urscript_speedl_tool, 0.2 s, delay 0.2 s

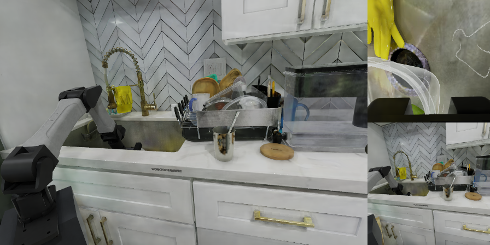R -383 495 869, 11 90 42, -18 43 -88, 12. Camera 543, -3 32 95, 100 8 0

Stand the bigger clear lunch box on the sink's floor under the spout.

speedl(in_tool([-0.002, 0.008, 0.023, 0.00, 0.00, 0.00]), a=5)
rq_move(255)
